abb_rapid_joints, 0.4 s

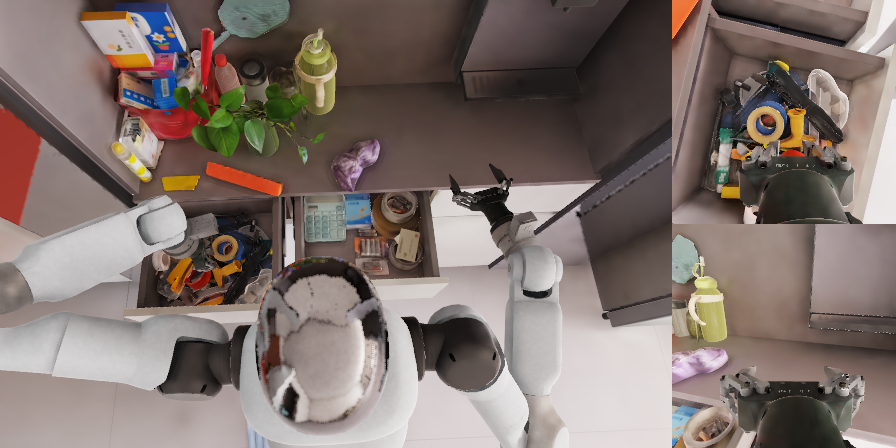R joints -104 58 71 132 42 -33 -21, 426 -360 102, 94 22 -27, 23 -97 0, 102. L joints 79 32 -21 -134 -57 39 35, 261 289 -23, 3 -9 -100, -97 -23 0, 36. Camera -42 -12 1036, 34 -1 -94, -5 -100 0
T_ROB_R: MoveAbsJ [-104.1,58.3,70.9,132.5,41.6,-33.0,-21.5], vmax, fine, tool0;
T_ROB_R: g_MoveTo 101.8;
T_ROB_L: MoveAbsJ [79.1,31.9,-21.1,-134.2,-56.6,39.5,34.6], vmax, fine, tool0;
T_ROB_L: g_MoveTo 36.2;

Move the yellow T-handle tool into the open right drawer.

T_ROB_L: MoveAbsJ [78.7,36.0,-17.7,-136.5,-61.5,35.6,28.8], vmax, fine, tool0;
T_ROB_L: g_MoveTo 35.7;
